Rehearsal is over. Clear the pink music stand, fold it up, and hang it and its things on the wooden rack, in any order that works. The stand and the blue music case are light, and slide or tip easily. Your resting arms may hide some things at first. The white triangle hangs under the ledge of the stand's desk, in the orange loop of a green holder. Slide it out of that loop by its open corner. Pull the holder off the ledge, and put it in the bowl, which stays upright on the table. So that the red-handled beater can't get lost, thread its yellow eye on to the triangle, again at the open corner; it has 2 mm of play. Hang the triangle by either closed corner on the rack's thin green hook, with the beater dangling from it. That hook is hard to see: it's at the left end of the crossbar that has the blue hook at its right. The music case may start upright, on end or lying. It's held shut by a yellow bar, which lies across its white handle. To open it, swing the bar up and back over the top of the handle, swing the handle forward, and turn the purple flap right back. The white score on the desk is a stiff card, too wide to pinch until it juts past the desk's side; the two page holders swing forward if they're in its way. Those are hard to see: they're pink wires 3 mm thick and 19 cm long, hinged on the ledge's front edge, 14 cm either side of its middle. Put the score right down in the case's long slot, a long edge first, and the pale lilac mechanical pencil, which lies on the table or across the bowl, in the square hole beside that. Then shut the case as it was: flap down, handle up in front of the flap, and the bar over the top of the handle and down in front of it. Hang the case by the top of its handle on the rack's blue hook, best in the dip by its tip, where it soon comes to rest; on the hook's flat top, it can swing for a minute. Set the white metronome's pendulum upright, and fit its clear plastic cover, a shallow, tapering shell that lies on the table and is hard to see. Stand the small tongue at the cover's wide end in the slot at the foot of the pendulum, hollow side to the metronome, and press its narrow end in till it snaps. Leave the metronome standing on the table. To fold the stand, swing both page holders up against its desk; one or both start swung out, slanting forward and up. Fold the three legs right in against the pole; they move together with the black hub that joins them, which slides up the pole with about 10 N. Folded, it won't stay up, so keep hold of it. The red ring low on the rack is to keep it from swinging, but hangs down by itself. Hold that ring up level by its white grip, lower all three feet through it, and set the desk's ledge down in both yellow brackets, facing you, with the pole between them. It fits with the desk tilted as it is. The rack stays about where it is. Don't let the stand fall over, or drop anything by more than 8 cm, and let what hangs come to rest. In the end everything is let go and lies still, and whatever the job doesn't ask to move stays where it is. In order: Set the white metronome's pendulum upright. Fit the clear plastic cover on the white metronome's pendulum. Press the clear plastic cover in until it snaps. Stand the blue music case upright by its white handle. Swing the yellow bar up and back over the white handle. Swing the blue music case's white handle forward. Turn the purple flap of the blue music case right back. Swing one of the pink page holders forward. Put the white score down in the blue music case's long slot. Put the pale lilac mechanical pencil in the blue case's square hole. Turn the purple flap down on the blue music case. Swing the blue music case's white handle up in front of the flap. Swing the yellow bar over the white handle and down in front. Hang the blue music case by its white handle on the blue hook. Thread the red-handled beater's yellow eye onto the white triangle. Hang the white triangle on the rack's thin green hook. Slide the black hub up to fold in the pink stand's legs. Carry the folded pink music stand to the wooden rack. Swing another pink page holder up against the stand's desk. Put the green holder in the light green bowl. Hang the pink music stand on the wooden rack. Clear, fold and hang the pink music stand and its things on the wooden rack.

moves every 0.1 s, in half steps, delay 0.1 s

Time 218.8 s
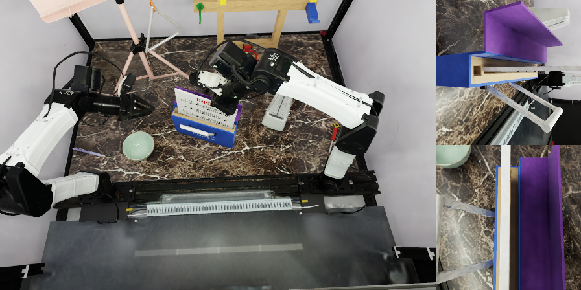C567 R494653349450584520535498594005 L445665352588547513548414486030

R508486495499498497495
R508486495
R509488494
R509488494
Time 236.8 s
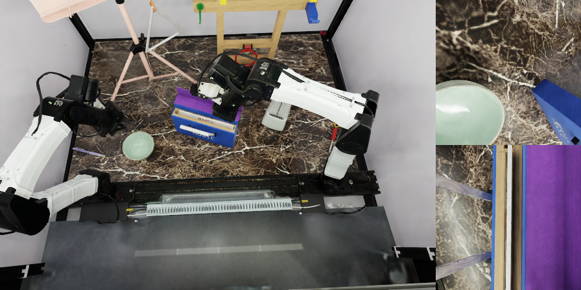C567 R496663347457589518533497594015 L419680348532590531564456563030

L424548467479450536500
L422546466482450539500
L420544465484450540500
L420544462485452542500
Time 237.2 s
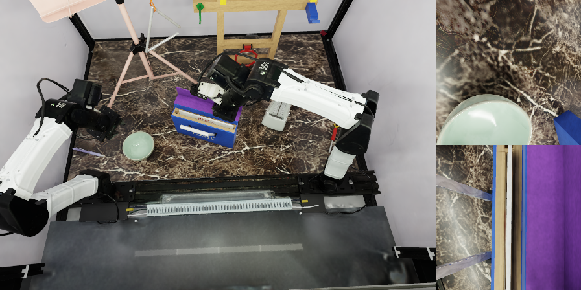C567 R496663347457589518533497594015 L411685345513595530554468578030

L417542463486452543500
L416542460488454547500
L413544458489456550500
L414540456489460550500
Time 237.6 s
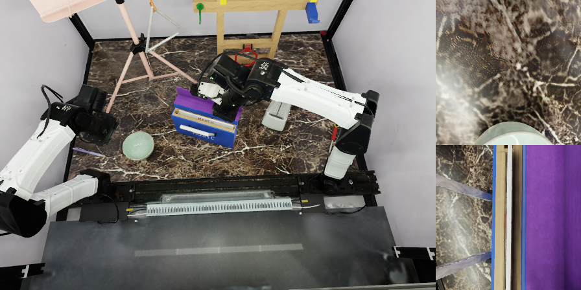C567 R496663347457589518533497594014 L402689342492596526542480588030

L418536457490464548500
L428528461491470544500
L437524462491476540500
L445520464492482535500
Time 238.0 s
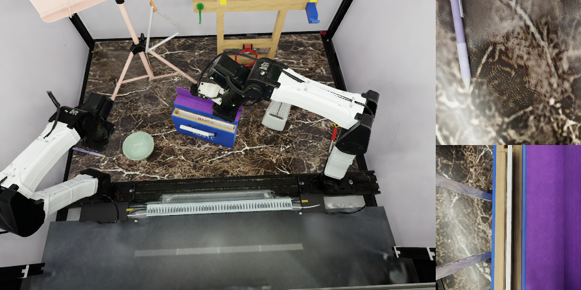C567 R496663347457589518533497594014 L394694338472594521532488594030

L451516466491486532500
L456514469490488530500
L460512470492490528500
L460512470490490527500
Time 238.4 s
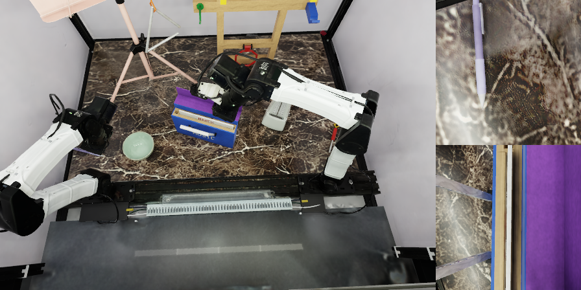C567 R496663347457589518533497594014 L390696336463591519527491596030

L461512468490490527500
L464510472491492525500
L470508473490494522500
L473504475491496518500
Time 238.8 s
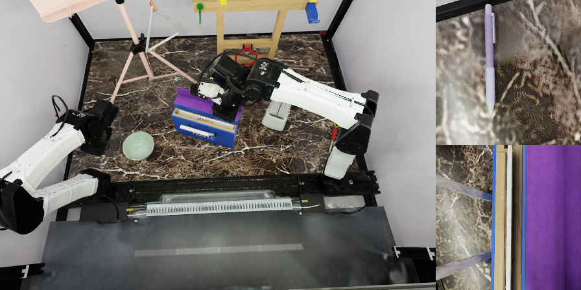C567 R496663347457589518533497594014 L388697335458589517525493597030

L476504478492498516500
L476504478492498516500
L478504479492498516500
L480502480491498513500
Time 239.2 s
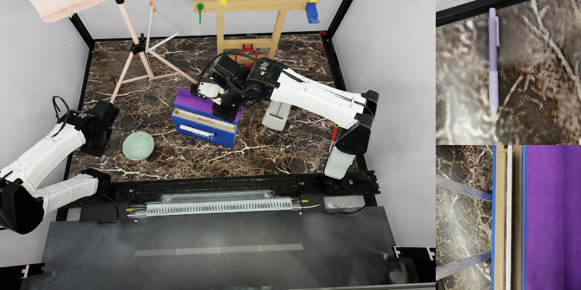C567 R496663347457589518533497594014 L387697334456588516524494597030

L487500487493498510500
L491500492497498505500
L496500495
hold
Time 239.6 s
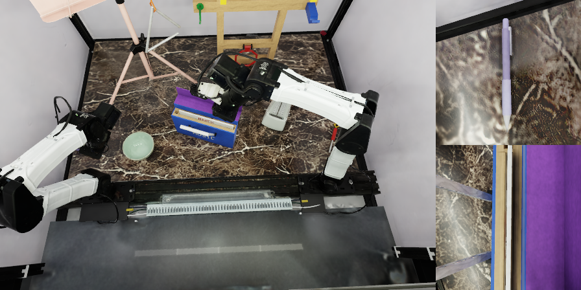C567 R496663347457589518533497594014 L385697332451586513523499597030

hold
hold
hold
hold
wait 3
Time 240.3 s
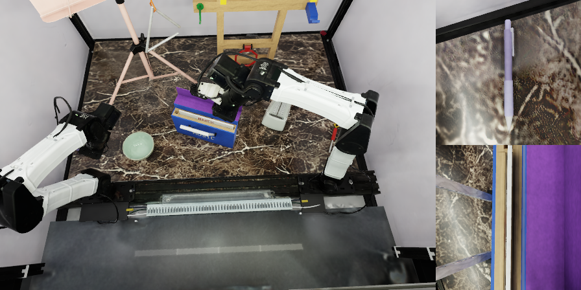C567 R496663347457589518533497594014 L385697332451586513523499597030

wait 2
L500516500
L498532499500502500500
L496546500
L496550502501504498500
L496550509504504498500
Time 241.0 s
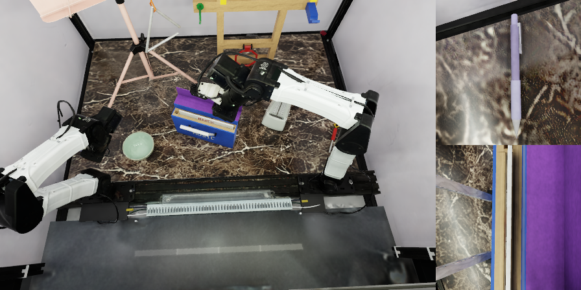C567 R496663347457589518533497594014 L384702330450586512523500597030

L497548512504504498500
L499534513504504498500
L500520514
L503508514
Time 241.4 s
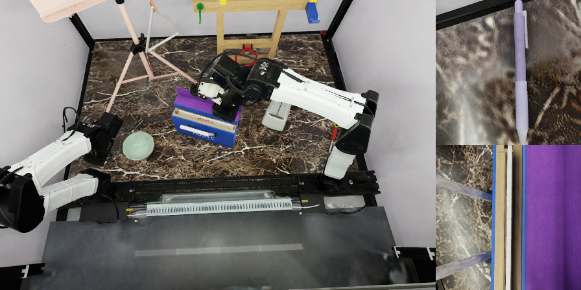C567 R496663347457589518533497594014 L383708330451586512524500597030

L495512511
L490520508
L486526507
L487526509
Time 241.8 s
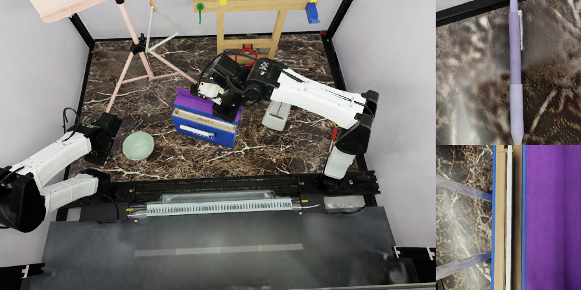C567 R496663347457589518533497594014 L383710330451586513524499597030

L491522513
L493520515
L493520515
L491520513
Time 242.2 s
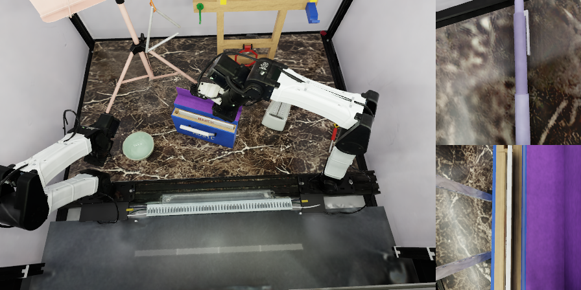C567 R496663347457589518533497594014 L381713330451586513524500597030

L492518512
L496512509
L501508510
L502504508
